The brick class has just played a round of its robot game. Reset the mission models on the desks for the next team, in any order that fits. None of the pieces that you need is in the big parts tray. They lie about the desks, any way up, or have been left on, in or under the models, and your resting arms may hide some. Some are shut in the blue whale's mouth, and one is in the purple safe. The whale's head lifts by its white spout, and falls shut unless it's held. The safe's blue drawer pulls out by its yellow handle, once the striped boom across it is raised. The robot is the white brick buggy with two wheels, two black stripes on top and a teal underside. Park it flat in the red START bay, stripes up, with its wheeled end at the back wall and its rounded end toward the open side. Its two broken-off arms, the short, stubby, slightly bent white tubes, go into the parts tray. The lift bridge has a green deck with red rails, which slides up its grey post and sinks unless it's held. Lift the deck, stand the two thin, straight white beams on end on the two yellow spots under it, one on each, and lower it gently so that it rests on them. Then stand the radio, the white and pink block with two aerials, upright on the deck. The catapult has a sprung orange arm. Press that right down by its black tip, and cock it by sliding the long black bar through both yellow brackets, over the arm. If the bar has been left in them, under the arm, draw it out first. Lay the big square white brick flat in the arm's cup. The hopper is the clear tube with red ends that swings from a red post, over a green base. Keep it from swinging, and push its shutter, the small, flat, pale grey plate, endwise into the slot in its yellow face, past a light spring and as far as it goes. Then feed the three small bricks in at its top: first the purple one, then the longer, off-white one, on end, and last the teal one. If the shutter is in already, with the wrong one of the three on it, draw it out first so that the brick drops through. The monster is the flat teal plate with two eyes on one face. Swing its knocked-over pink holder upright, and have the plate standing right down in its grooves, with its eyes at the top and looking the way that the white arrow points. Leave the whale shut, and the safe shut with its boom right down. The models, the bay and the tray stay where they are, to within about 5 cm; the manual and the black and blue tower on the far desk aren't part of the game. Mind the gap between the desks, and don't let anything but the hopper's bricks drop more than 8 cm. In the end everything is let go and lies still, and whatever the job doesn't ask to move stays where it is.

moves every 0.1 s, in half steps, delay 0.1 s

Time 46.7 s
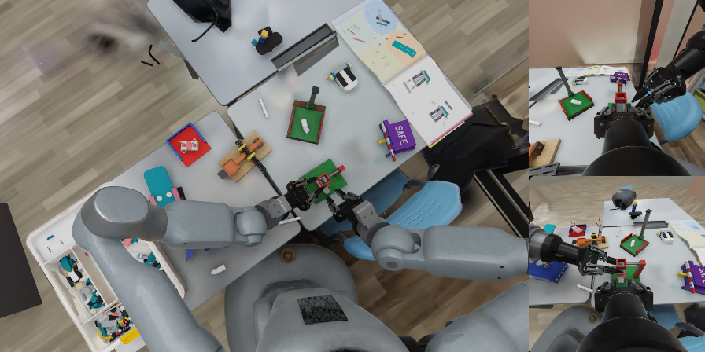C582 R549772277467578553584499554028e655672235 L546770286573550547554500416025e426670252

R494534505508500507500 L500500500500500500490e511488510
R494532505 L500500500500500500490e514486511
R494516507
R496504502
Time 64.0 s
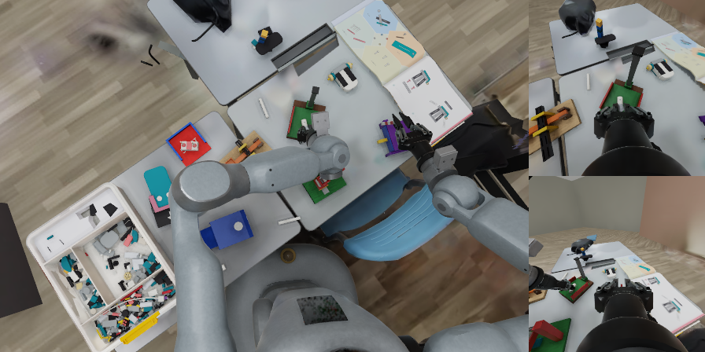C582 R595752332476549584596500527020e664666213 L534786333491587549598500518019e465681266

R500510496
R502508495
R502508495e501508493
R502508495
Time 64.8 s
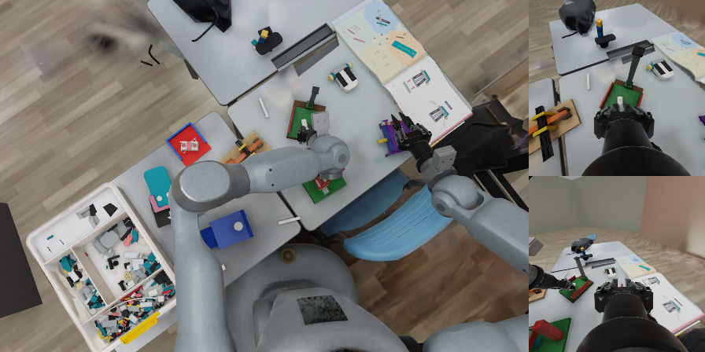C582 R595753332477550584596499527023e664667212 L534786333491587549598500518019e465681266

R503506497
R503506497
R503506497
R501504497
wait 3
R507470481498504501500 L486462489
R511436462496506502500 L473424479500504500490
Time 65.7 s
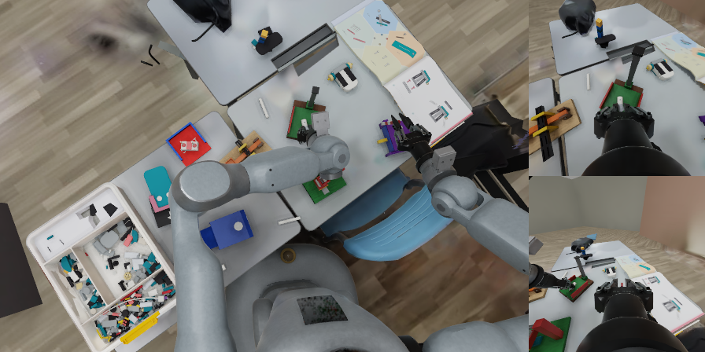C582 R596753331477551583596499527023e664667211 L533785332491587549598500518019e463680266

R503442472495512504500 L460430470499508498490
R492470488493518508500 L455462455499510498490
R488486492491518509500 L450480448498510501490
R489486496495512504500 L469484466498508501490
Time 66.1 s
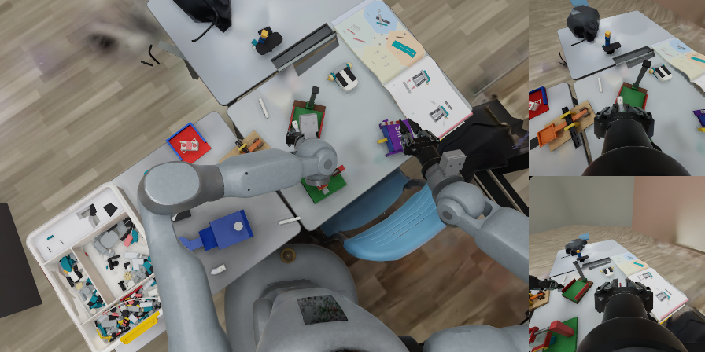C582 R598745326485555582599504515023e666664206 L524773326493587549599500514019e450671265

R490492498495512504500 L468484469500508500490
R491496500492518506500 L456480461500510500490
R489494501490518507500 L444478455500510500490
R489492501494510505500 L468484469500508500490
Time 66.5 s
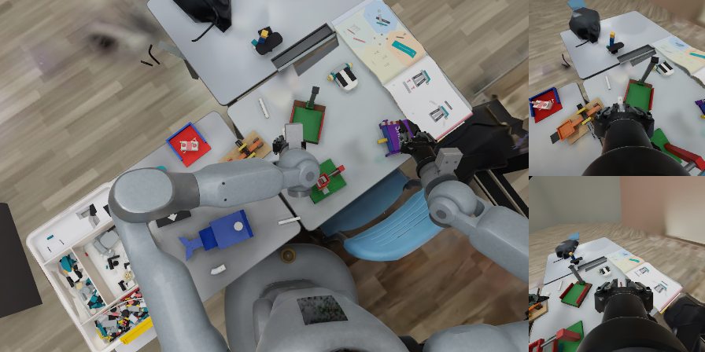C582 R597745325493559580600508503023e665665209 L515769320496587550600500508019e439667260

R492494502495512504500 L466490465498508501490
R494496501492518506500 L455488459500510500490
R489494501492518506500 L442486454500508500490
R493492503495512504500 L466492465497506499490
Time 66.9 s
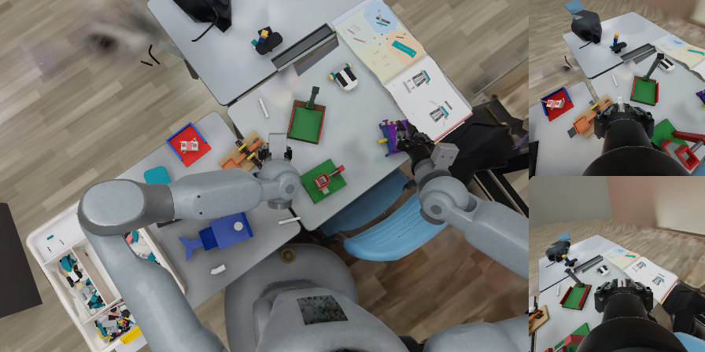C582 R597745324500564576599511490023e664667213 L506767313498587550600500503019e428663254

R491494500495512504500 L465494468500508500490
R496496500492518506500 L453494460500510500490
R489494501490520507500 L442498450498510501490
R493492503495514504500 L465496468500506500490
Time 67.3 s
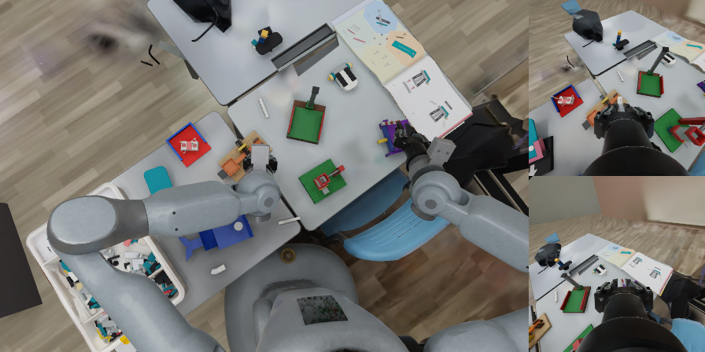C582 R596745323507569572597513477023e662669218 L496765305501587550600500497019e418660246

R493492503495512504500e491518519 L464500466500506500490
R497498499491518504500e489522525 L453498460500510500490
R493500499492520506500 L440502451498510501490
R494500501495512504500 L464498466499506498490
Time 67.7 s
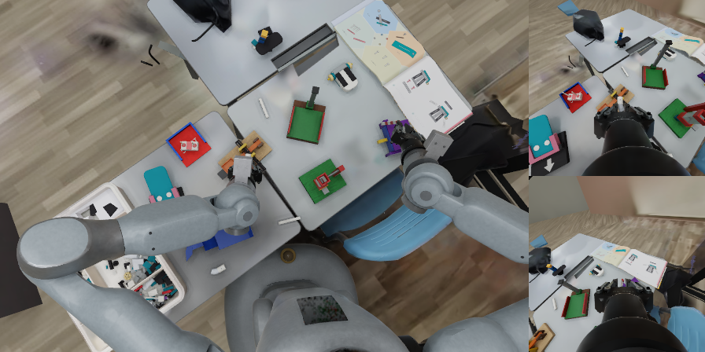C582 R596745323514573566593514465023e660672224 L487765298504587550600501491019e409657235

R496498502494512505500 L464500466499506498490
R498496501492520506500 L453498460500510500490
R495494504492522506500 L440502451498508501490
R493496503494512505500 L463500468
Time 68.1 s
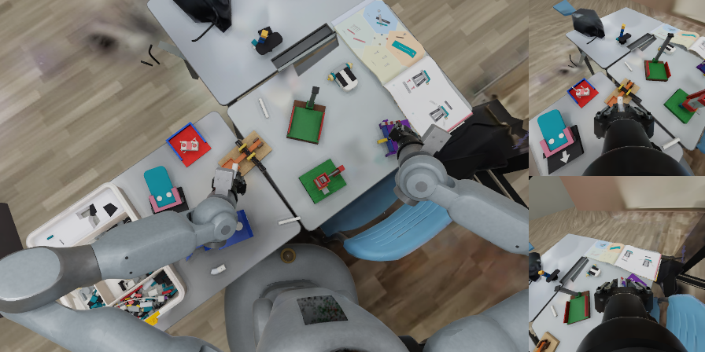C582 R596745322518577561588515455023e658673228 L479765292507587550599500486019e401656224

R495496504495512504500 L463500468500506500490
R497498499491518504500 L454498462500510500490
R494498501490520507500 L443502452498508501490
R498496505495514504500 L463498468
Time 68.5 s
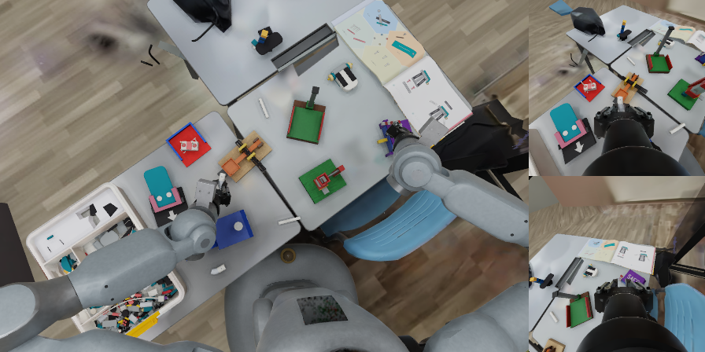C582 R595746321522582552580514442023e655675234 L468765284510587549598501479019e394656205

R497500503495514504505e488486526 L463500468499504498490
R496504500492520506505e484482532 L454498462502508499490
R498504501491520504500 L441502452500506500490
R498504501493514503500 L465500468
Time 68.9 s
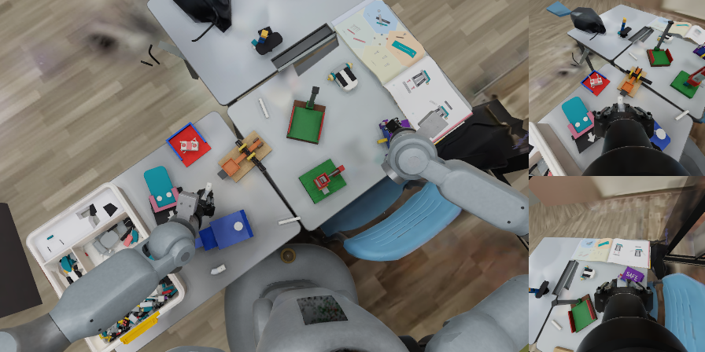C582 R594746321525586545573514433026e652674239 L460765277512587549597501475019e390658188

R498508501493514503500 L463498473500504500490
R496510502492518506500e484482527 L453496464500510500490
R496512500492520506500e482476528 L441498457499508498490
R502504504495514503500 L458498475
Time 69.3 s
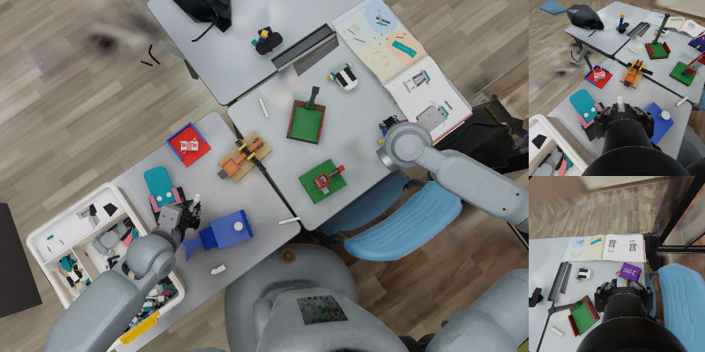C582 R593749320526589536564512424027e649673244 L452765269515587547595500469019e391664166

R500516500493514503500 L455500474501502502490
R499526498491520504500 L448500462501508502490
R497532497489520505500e480496524 L436502457500506500490e528484428
R497522499493514503500e486488517 L454500473e515470465
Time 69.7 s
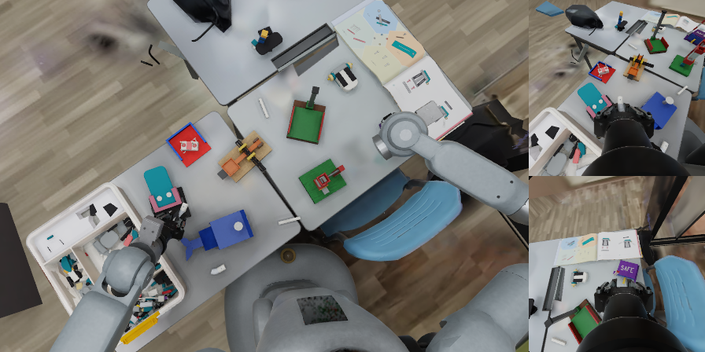C582 R593753320528592526552508415027e646672248 L441765261519587546593500463019e397669147

R502532504495514503500 L453498473501504502490
R497554499492518506500 L448498464500508500490
R497570495489520505500 L433502456498506501490
R499546498493512503500 L453500473e512470479
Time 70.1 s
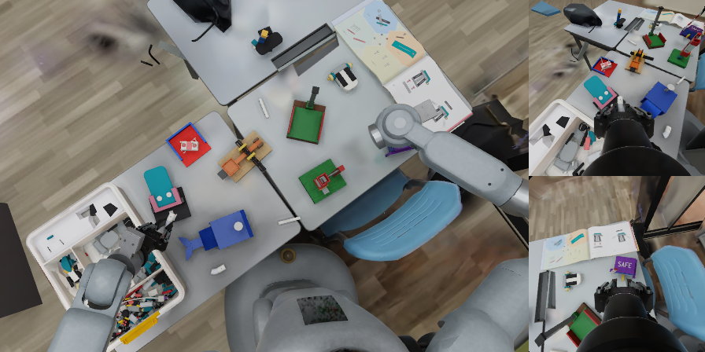C582 R593762319527595518541505409027e643673251 L432765254522587545591499458019e401664138

R499548498495512503500 L452500472501504502490e511468482
R497562499493518503500 L448498464501508502490
R497574493489518505500 L433502454499506503490
R499548498493512503500e487544500 L454500471
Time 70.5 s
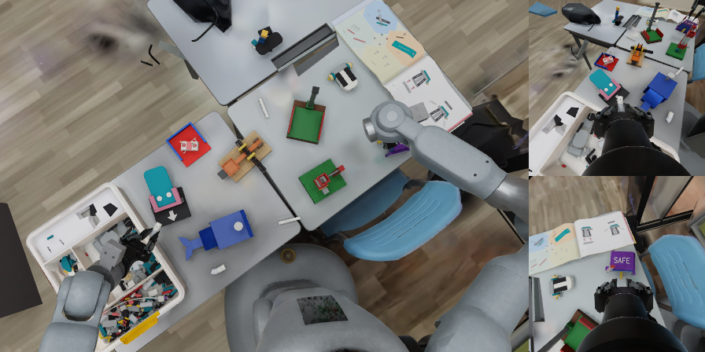C582 R592773319526596509531501405027e639679254 L422765247524587544588500453019e405659133

R503518501498506501500e496530495 L451502470499504503490
R496506500 L448500462500508500490
L433502454500506500490e521510473
L451500470e518520476
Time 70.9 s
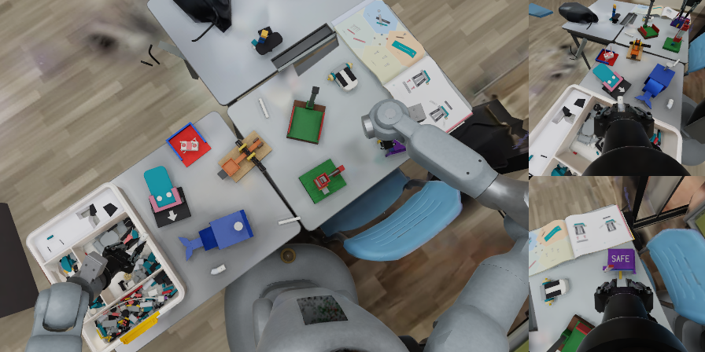C582 R592777318526596507528499404027e638683254 L413765240527586543585500448019e407657130

L458520475499502503490
L461534472501506502490
L463532473
L480536485
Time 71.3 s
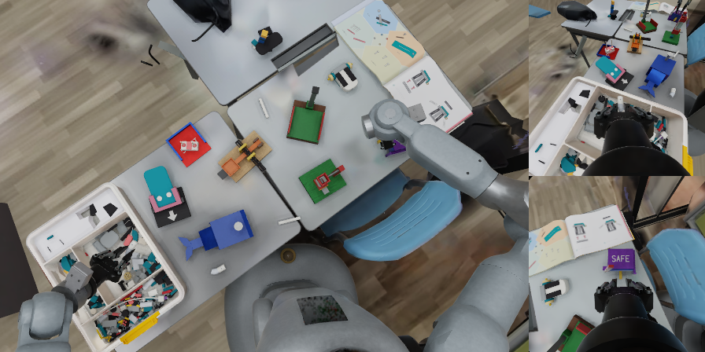C582 R592778319526596507527499404027e638683254 L404769234527586542584501445019e408659128

L497540497e490518511
L499538498e492520510
L497528499
L496518500
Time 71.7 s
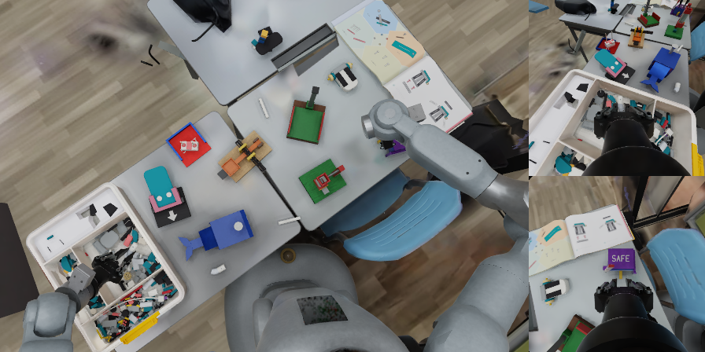C582 R592778319526596507527499404027e638684254 L403776233527587542584500445019e407662130

Re500510496 L496516502
Re500510496 L498516501
L500514500
L498510501
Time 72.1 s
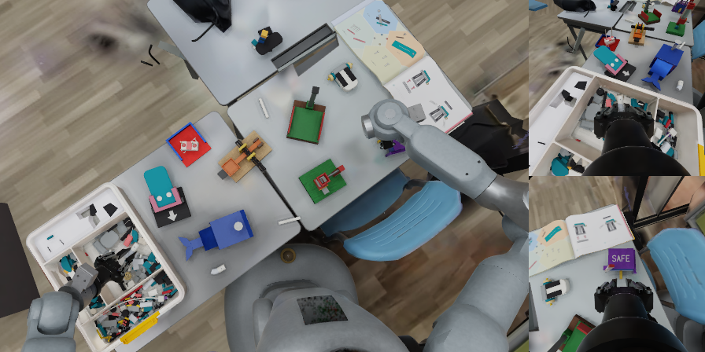C582 R592778319525596507527500404027e638685253 L403780233527587542584500445019e406662131

L496510502
L498510501
L498510501
L499506503
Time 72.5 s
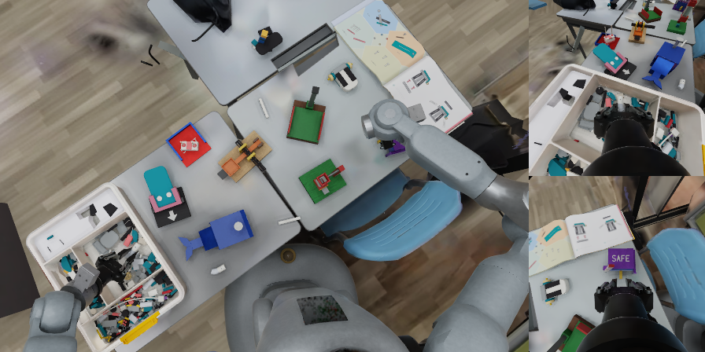C582 R592778319526596507527500404027e638685253 L403782233527587542584500445019e405662133

L499502503
hold
L498500501500502500521
L499500503500502500521
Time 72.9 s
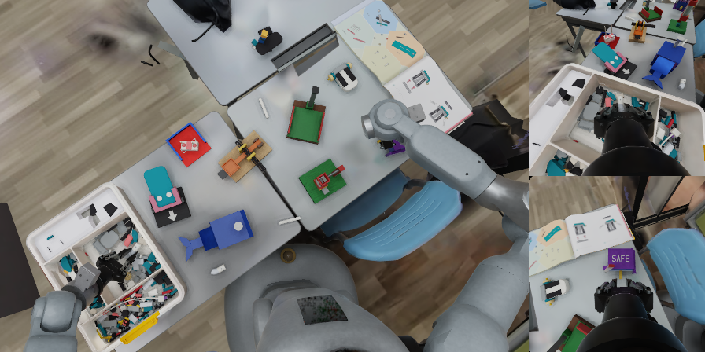C582 R592778319526596507527499404027e638685253 L403782233527587542584500445019e405663133

L498500501500500500517
L498500501500500500505
hold
hold
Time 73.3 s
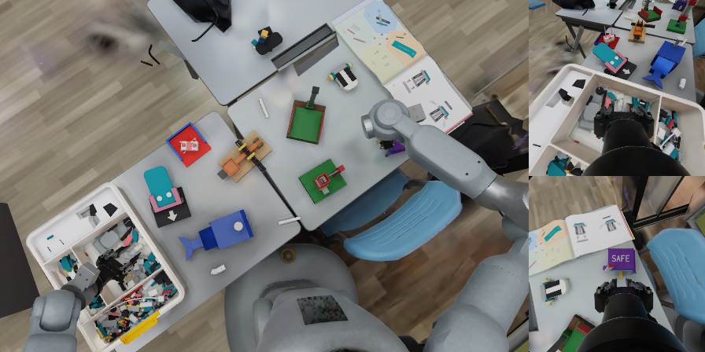C582 R592778319526596507527499404027e638685253 L403782233527587542583500445038e405662133

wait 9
R503516501 L498470492
R506534504 L495442485
R508536503 L494444487
R510530502 L521454488501508502500
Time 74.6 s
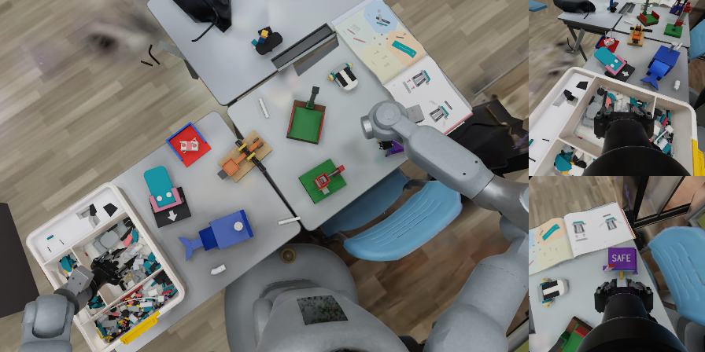C582 R592781319525596507528500404027e637686253 L402777232528587541583500445038e407662130

R509528500 L545454484500514500500
R508530498e497524493 L552454483500516500500
R504518498e497520493 L559468484501518502500
R499506498 L569482482500520500500e520508477
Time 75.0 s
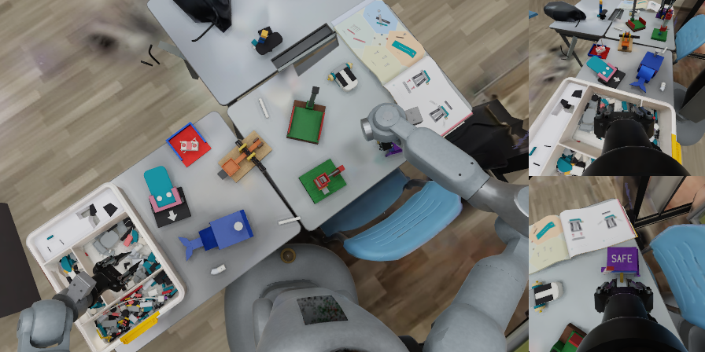C582 R594787320526596507528500404027e637689252 L410766229531587539578500437038e412659124

L575486481500522500500e519512478
L544492491500512500500
R500500500500500500479 L546496490500512500500
R500500500500500500479 L559500484498518501500
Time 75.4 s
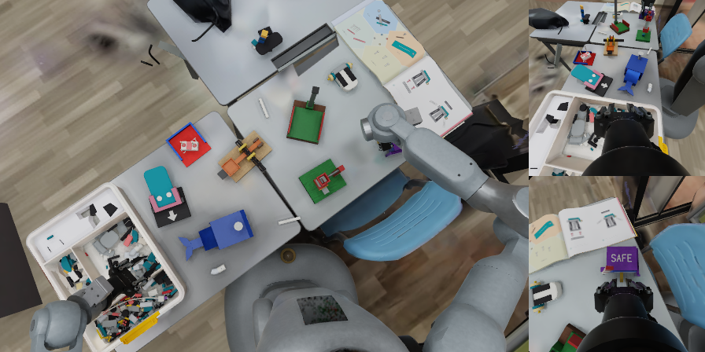C582 R594787320526596507527499404027e636690252 L421764226536587535570500429038e415659121

R500500500500500500486 L574500479500522500500
L549500486500514500500e508512490
L547506487500512500500e507516492
L560512486500516500500
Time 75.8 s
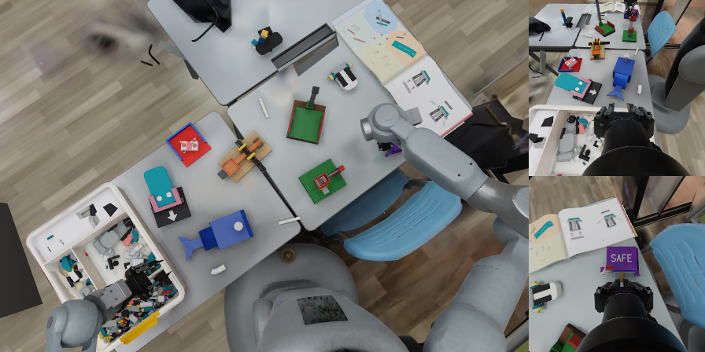C582 R594787320526596507527499404010e636690252 L433764222539587530560500420038e416659120

L573512482500520500500
L545506488500514500500
R482500495 L543516489500514500500
R462500489 L552532485500516500500e485510516
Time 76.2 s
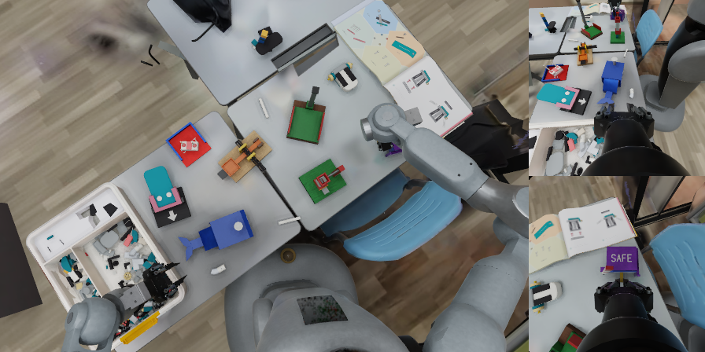C582 R594787319526596507527499404010e636691252 L444767220542587526551501414038e415660121

R452500487 L564534482499518498500e484512518
R470500492 L540520491500510500500
R477500493 L530522493500508500500
R477500493 L525528493500508500500
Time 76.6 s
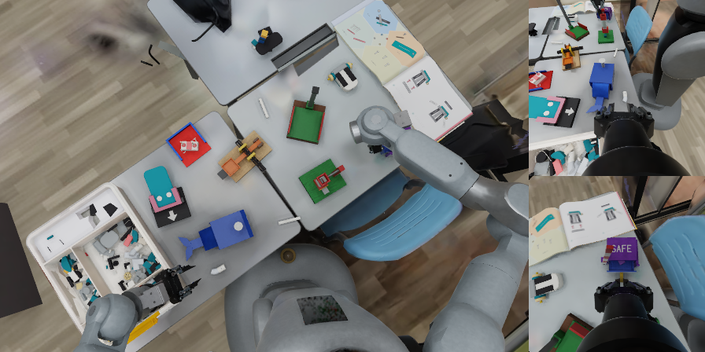C582 R587787318525596507527499404010e633692254 L453773217545587521543500410038e412661124

R474500492 L525526493500508500500
R481500493 L517522494
R485500496 L514518496500504500500
R488500497 L512516497
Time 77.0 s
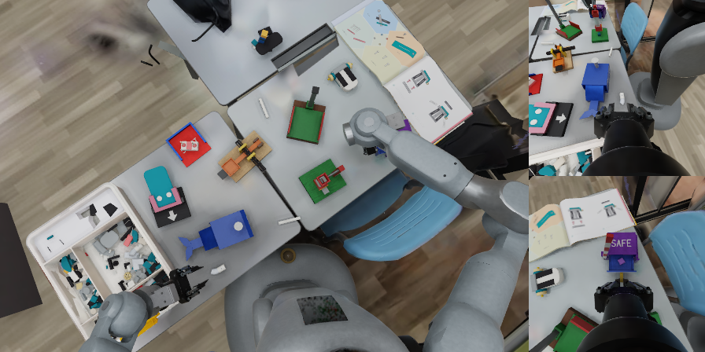C582 R583787316525596507527500404010e632692256 L458777216546587519539500408038e408662128

R489500496 L508514498500504500500
R492500497 L507510497
R492500497 L504508498
R492500497 L504508498501502502500
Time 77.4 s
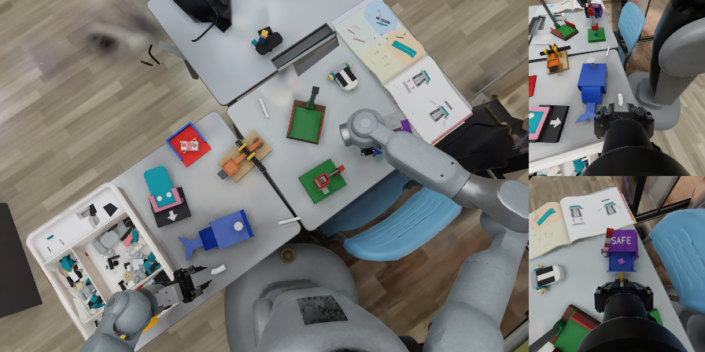C582 R581787316525596507527500404010e631692256 L460780215547587518537500407038e406662131

R492500497 L502506499
R492500497
R495500498
hold
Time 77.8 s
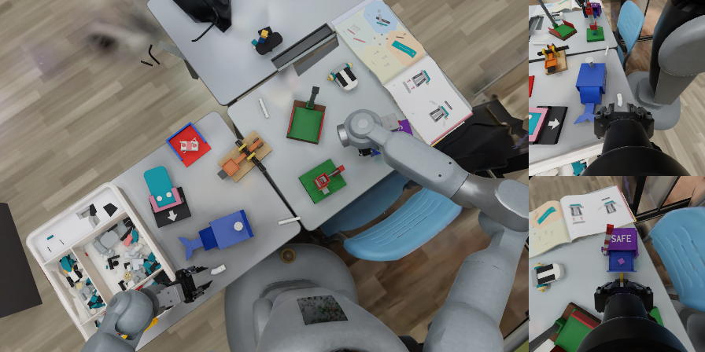C582 R579787315525596507527500404010e630693257 L461781215547587518536500407038e406662131

R500500500500500500519
R500500500500500500519
R500500500500500500515
hold
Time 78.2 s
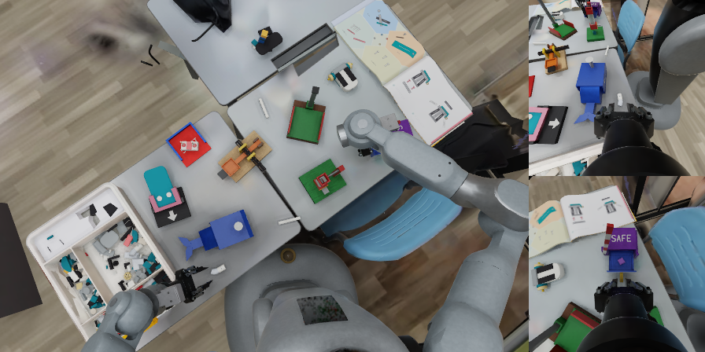C582 R579787315525596507527499404025e630693257 L460781215546587518536500407038e406662131

hold
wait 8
R497470499 L511520506500498500500
R495440498500498500500 L522538510500496500500
R496444502 L519532502
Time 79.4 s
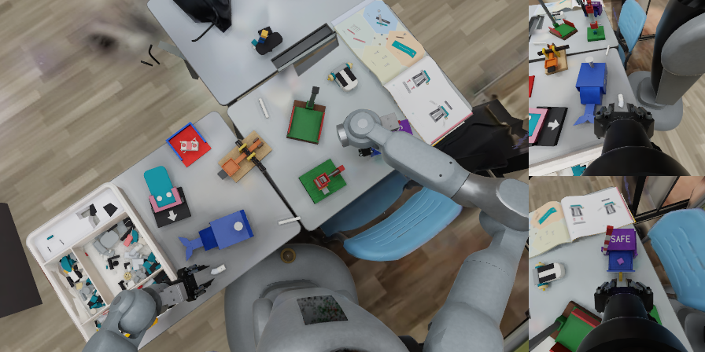C582 R579785315526596506527499404028e630692257 L461782216546587519536501407038e405663133

R511464504501484502500 L516532501
R525474502500470500500 L519538507
R533482505500466500500 L512524501
R528492505500466500500 L500508496
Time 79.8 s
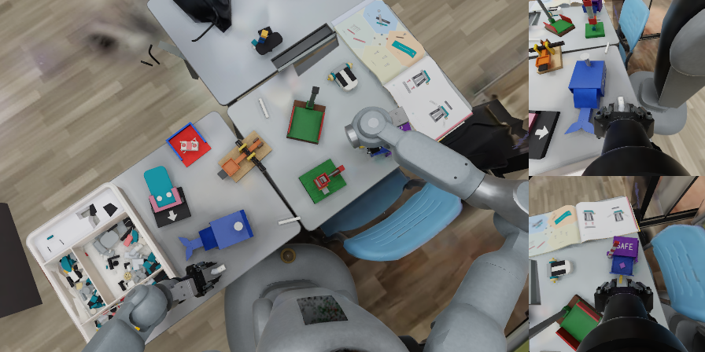C582 R581776316524597510542499409028e635686255 L466790218546587519537501407038e399665143

R520498500500482500500
R518498501500484500505 L497500499499498498461
R519498502500478500505 L497500499499498498461
R523498503499482498500e520478486 L498502501500498500474
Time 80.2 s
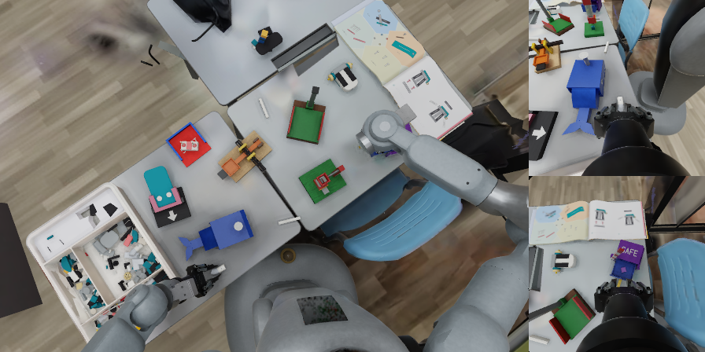C582 R584775317521597514556500417029e639684252 L466790217546587519537500407026e399666144

R512498501500490500500e511482495 L498500501500498500483
R512496501502492499500 L497500499500498500483
R513498500500488500500 L497500499498500501483
R513498500500488500500
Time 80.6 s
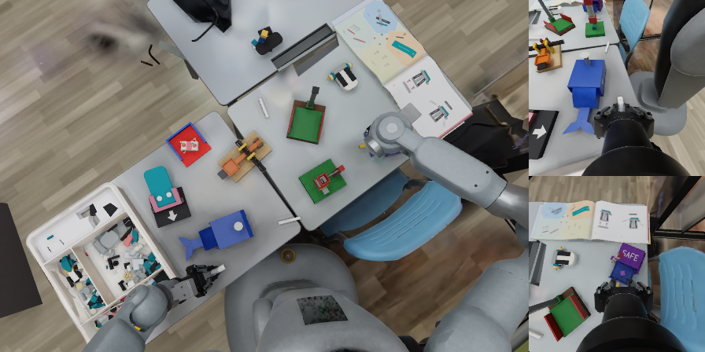C582 R588775317520597516565500424032e642681250 L466790218546587519538501407018e399666143

R514498502500490500500
R512498501500488500500
R512498501502490499500
R509498500
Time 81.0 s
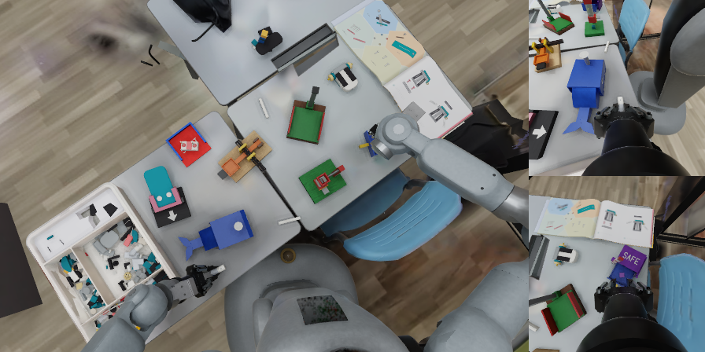C582 R590774317518597518571500429032e644680248 L466790217546587519538500407018e399666144

hold
hold
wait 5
R503518503 L496472500
R508534507 L489442501500498500490
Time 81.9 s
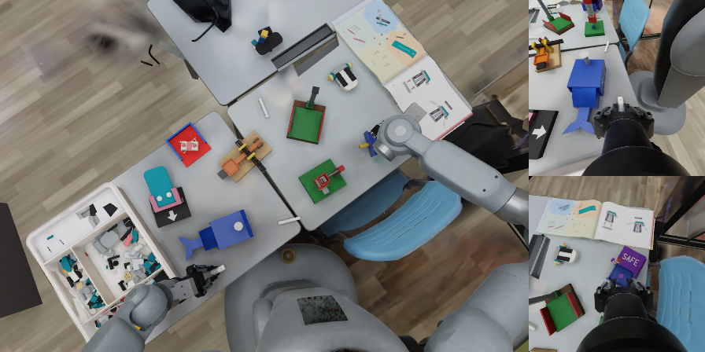C582 R591774317518597519572500430032e645680247 L466790217546587519538500407018e399666144

R511546504 L489428505
R508542503 L478432506503496501490
R507536501 L468438506
R507534501 L463440506502496499490
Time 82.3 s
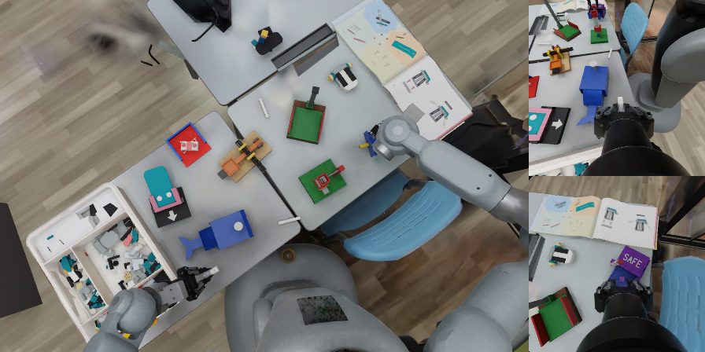C582 R592782319518596519572501430032e644682247 L461776217545587519540500408018e407663130

R504522498 L478462504
R500512496 L470468503503496501490
R499504498 L459458501500494500490
R499504498 L443452506500492500490
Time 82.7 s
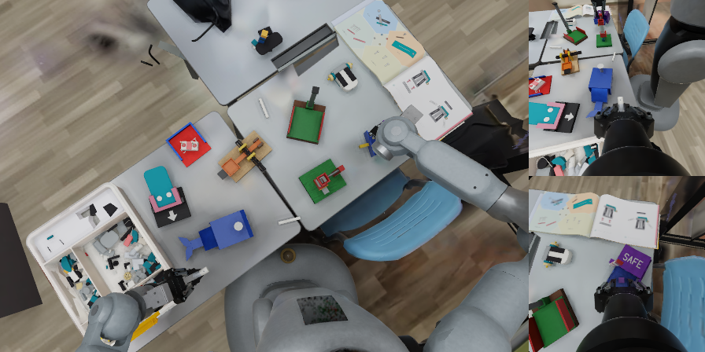C582 R593785320518596519572500430032e644683248 L455767218545587521542500409018e413661122

R499504498 L465474505
R499504498497500499468 L458488504501494502490
R499504498497500499468 L442486503500492500490
R501502497500500500479 L425484504501490502490
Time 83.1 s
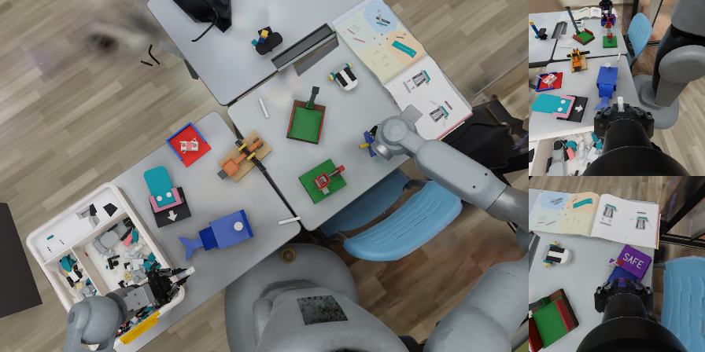C582 R593785320518597519572500430018e643683248 L446761219545586523546500411018e416661119

R501502497500500500485 L453490504501494502490
R501502497500500500485 L454498506501494502490
R501502497497502499485 L439500506500492500490
L424500506500490500490
